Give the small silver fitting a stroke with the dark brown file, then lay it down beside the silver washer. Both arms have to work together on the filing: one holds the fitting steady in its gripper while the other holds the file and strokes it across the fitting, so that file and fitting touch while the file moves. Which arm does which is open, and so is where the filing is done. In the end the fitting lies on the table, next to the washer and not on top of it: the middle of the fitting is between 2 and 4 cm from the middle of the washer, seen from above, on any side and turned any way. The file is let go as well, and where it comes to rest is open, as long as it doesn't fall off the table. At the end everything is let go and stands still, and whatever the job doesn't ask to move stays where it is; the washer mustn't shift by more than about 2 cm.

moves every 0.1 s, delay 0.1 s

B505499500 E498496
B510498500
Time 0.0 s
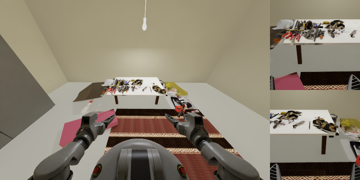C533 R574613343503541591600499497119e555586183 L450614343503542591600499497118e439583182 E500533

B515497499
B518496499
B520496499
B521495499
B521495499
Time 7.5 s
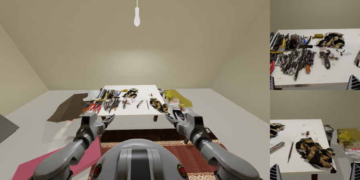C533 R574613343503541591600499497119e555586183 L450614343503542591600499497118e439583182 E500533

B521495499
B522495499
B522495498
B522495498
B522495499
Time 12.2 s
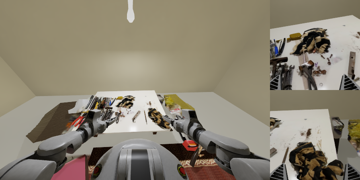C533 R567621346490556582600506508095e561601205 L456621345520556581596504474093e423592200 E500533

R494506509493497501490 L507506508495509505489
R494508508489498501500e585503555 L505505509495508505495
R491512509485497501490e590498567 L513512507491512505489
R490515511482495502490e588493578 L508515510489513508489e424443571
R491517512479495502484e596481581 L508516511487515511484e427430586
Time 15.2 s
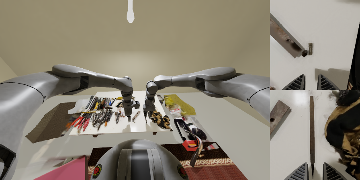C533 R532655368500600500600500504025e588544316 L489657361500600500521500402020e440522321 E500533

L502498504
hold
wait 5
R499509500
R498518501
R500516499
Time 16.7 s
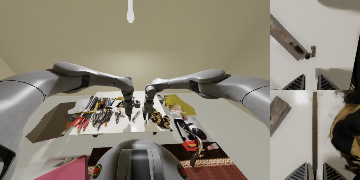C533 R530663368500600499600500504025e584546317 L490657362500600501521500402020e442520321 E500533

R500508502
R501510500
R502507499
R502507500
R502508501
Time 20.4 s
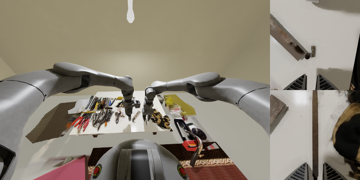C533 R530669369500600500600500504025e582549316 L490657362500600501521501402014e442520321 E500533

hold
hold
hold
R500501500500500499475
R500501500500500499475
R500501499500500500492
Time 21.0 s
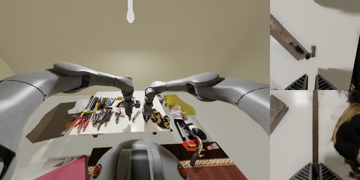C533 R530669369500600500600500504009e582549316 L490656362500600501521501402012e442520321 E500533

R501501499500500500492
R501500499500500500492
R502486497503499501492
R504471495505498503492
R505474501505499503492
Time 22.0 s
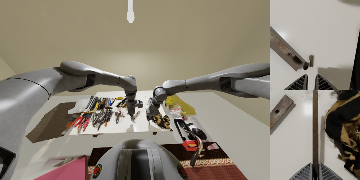C533 R535655362490598515599508510009e607538307 L496657363500600501519501402012e449520321 E500533

R515482483507499505492e537487467 L523510502499504500500
R508482492506500504492 L516509501500504500500
R508488493505500503492 L508510500
R508492492504499503492 L502511499
R507493493503499502492 L500510499
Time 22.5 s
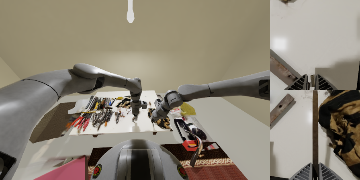C533 R541649354483595525598514514009e622535293 L504660365501600501514501401012e458523321 E500533

R506494495502500502492 L500508499
R504494496502500501492 L500507500499501500500
R503495496502500501492 L500507501
R502496499 L500504500
R502497502e501493500 L499505498
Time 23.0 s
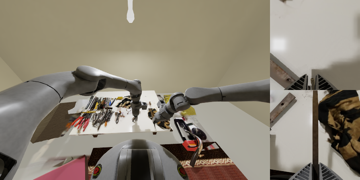C533 R543648350480594528598516515009e627535286 L504663365501600500513500401012e459525321 E500533

R501498503e499493503 L499507499
R498495506 L498508499
R499496504 L498508500
R500497503 L499505500
R500498502 L499503500
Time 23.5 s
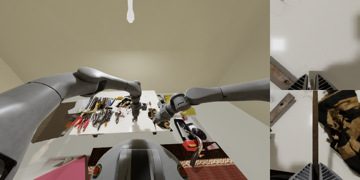C533 R544647350481594528598516515009e627534286 L504665365501600500513500401012e459526321 E500533

L499502500
L499502500
L499502499
L499502499
hold
hold
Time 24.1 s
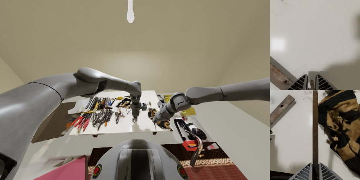C533 R544647351481594529598516515009e627534286 L504666365501600500513500401012e459527321 E500533

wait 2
L499502500
L498504500501501501500
L498504500
L498504499
L498504499
L499504499
L499503500
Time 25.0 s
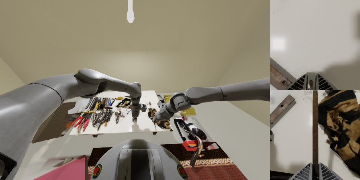C533 R544647351480594529598516515009e627534286 L503668364500600501512501401012e459528321 E500533

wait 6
L500501500
hold
hold
hold
hold
hold
L500501500
L500502500
hold
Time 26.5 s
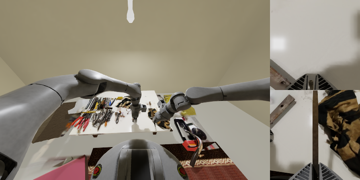C533 R544647351480594529598516515009e627534286 L503669364500600501512501401012e459528321 E500533

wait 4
L500500500
L500500500500500500487
L500500500500500500487
L500500500500500500494
L500500500500500500494
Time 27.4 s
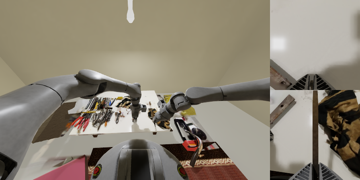C533 R544647351480594529598516515009e627534286 L503669364500600501512501401006e459528321 E500533

L500500500499500500494
L501485499
L501470498
L501474498
R487504495502496500492 L496474502497493498494
R474507489503493500492 L492468503494487497494
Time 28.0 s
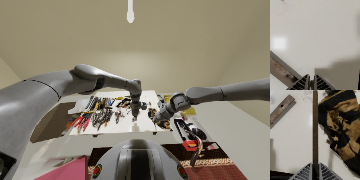C533 R543647351480594529597516516009e627534286 L503661364500600500513500401006e457523321 E500533

R478508488502495500492 L492474506496490498494
R477508489503494499492 L490479508497491498494
R471509490505492499492 L486478508496490497494
R465510487505491500492 L482476512495489498494
R478506491502494500492 L490484507497493499494
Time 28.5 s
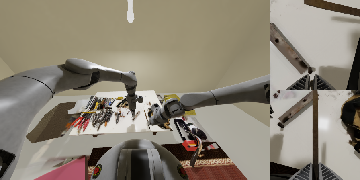C533 R530650346477592533595514529009e623536292 L497649367505600492530491405006e453517321 E500533

R477505492503493500492 L488486509498492499494
R470505494506490499492 L483483510496490497494
R465507491506489499492 L480480513495488497494
R462506494506488500492 L479482514495487497494e506496499
R461504498507486500492 L478482516495487497494
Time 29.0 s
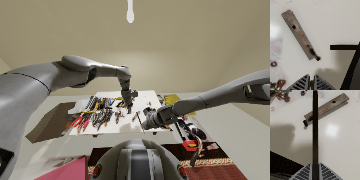C533 R515653343472589536589510545009e616539299 L489642371510599486546483413006e452516321 E500533

R472502500505489500492 L487484514496491497494
R473500504506488500492 L489488512496489497494
R472498510508486499492 L489490509494487497494
R479498506505490499492 L491494506496490498494
R485497507503492500492 L499498502497493498494e513512500
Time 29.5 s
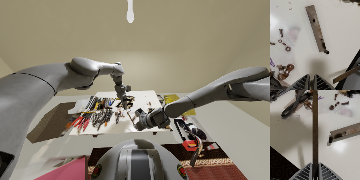C533 R501653345465585539578503563009e608540306 L480636377518597481562474426006e459519321 E500533

R487495512504492500492 L501498500497494498494
R489493514505493500492 L500500500497494498494
R491494512503496500492 L501500499498497499494
R494495511
R496495509 L502499499
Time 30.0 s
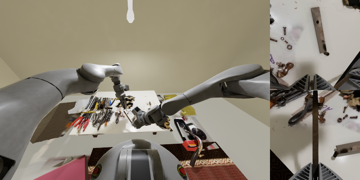C533 R496651350461583540571500571009e604539309 L479635378522595479567470432006e464524321 E500533

R497496506
R497497506
R497497506
R497497505 Le506503499
R497497505 Le506503499
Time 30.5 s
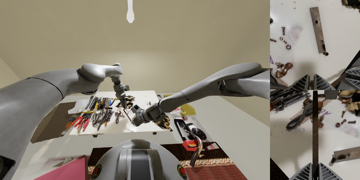C533 R495650353461583540571499571009e603538310 L479636377521595478567469432006e464525321 E500533

R498498503 L504497503
R499498502 L502499501
hold
hold
hold
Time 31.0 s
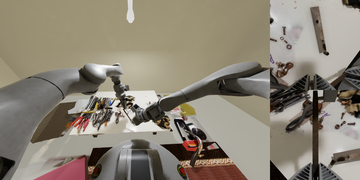C533 R494649354461583540571499571009e602538310 L479635377521595479567470432006e465525320 E500533

hold
hold
hold
R497500507
R495499514
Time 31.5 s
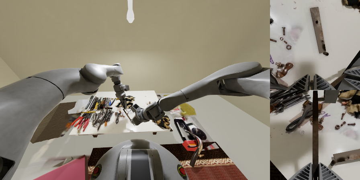C533 R494649355461583540571499571009e602538310 L480635377522595479567470432006e466525320 E500533

R495500511
R495501506
R494500504
R493498504
R493498505
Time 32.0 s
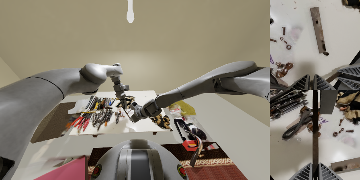C533 R491648360461583540571499571009e599537312 L480635377522595479567470432006e466525320 E500533

R493497505
R494496505
R494496506
R494496507
R493495506
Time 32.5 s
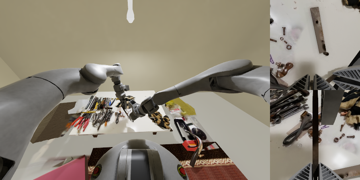C533 R488646363461583540571500571009e596536314 L480635378522595479567470432006e466525320 E500533

R493495506
R493495506
R496497504
R497498504
R497498504
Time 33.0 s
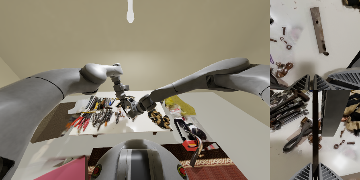C533 R485644365461583540571499571009e593536315 L480635378522595479567470432006e466525320 E500533

R496497504
R497498502
R497498502e498505500
R497498503e498504501
R499501503
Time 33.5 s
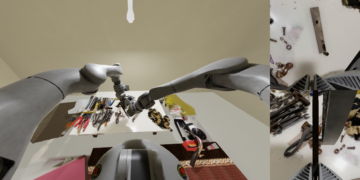C533 R483642367460583540570500571009e592535316 L480635377522595479567470432006e466525320 E500533

R499501502
hold
hold
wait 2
R506504487498500498492
R512507474496500497492
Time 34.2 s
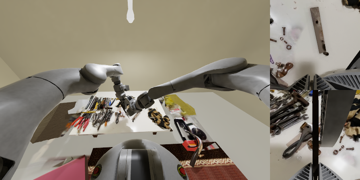C533 R483642367461583539571499571009e592535316 L480635377522595479567470432006e466525320 E500533

R519508469496500496492
R523508471496501495492
R523508472496502494492
R516505482497502496492e507504497
R519505484496503496492e507504497
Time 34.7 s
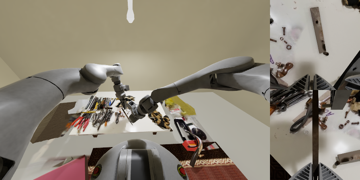C533 R491645353468588534572500570009e595535314 L480635377522595479567470432006e466525320 E500533

R527509479493506494492
R531509477492506493492
R520505488496503495492
R523503497495507495492 L500504499501501501494
R534505498492512492492 L500508499502502502494
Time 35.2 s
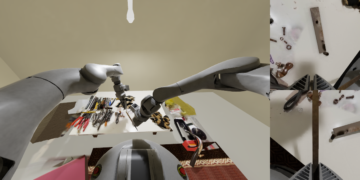C533 R502648344478594526578501563009e597534313 L480635377521595479567470432006e465525320 E500533

R526503503495508494492 L498506499
R524503510495509495492e495486503 L496511496504503503494
R531505513491514494492e491484505 L495518494507506505494
R529502525491515494492 L491520490507507506494e472480499
R527503528491515495492 L491522490507507506494e478489499
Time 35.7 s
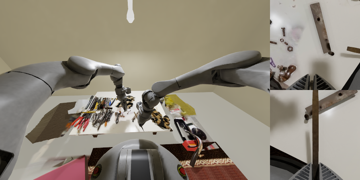C533 R516651347492599514589500545009e595530315 L480642376515598485563479425006e455517321 E500533

R517503517495509497492 L494513495504505504494
R516507516495509497492 L497515493504504503494
R520512520491513496492e480507507 L495524493506505505494
R516510518494510497492e483505506 L496519491504504503494
R510512518494509498492 L497521492504505503494
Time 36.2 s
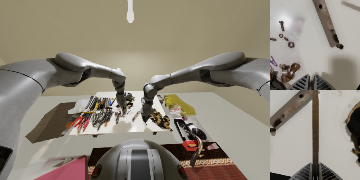C533 R526653358500600503597500525009e588532317 L477651373506600495557492418006e448515321 E500533

R513518520491513498492 L497527494505506505494
R512518516493510498492 L499523492503505503494
R508522509494507498492 L501520494
R506527508493508499492 L500522497501500501494
R504525503495505499492 L498521499
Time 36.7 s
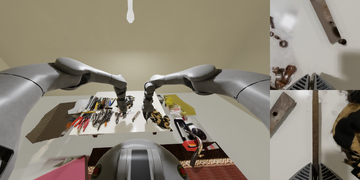C533 R530660368501600492600500507009e576543319 L476661371501600500551500414006e445518321 E500533

R501522496e480532492 L500518498
R499515495e492520494 L500512499
R505512495 L499509499
R504507497 L497507501
R502505498 L497505501
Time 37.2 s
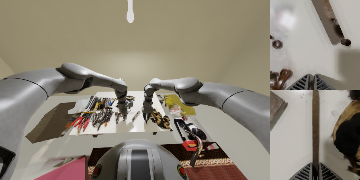C533 R530667368501599488600500504009e566555316 L477667370501600500552500415006e447523322 E500533

R501503499500500499516 L497504501500501500514
R502502499500500499516 L498503501500501500514
R502502499500500500513 L498502500500500500512
R502502500 L498502499
R502501502e500505498 L498502499
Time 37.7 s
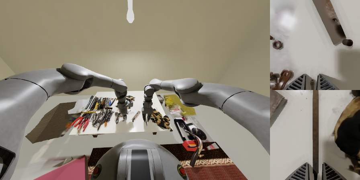C533 R530668367501599488600500504022e566556316 L476668371501600501551500414018e447523322 E500533

R502500502e499505498 L499502499
R505503497
R501494498 L499493500
R500485500 L499485501
R500469505505500500500 L496470500
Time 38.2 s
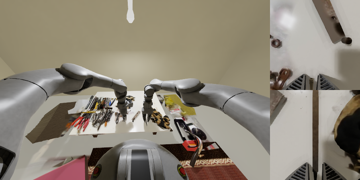C533 R530667366501599487600500504022e569554316 L476667370501600500551500414018e445522321 E500533

R500458506509500500500 L494459497
R501451508512501501500e555452500 L485456494
R501451510513501501500e545456496 L478458491
R501468511508501500500 L485474495
R500484511504500500500 L494490500
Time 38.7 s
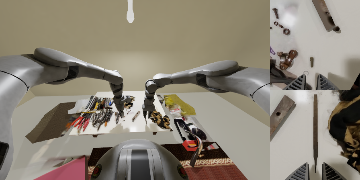C533 R530651365501600499600499504022e588538317 L471650367501600501551500414018e437510318 E500533

R499493508 L498498499
R498494507 L498499498
R498494507
R498495507
R499496506
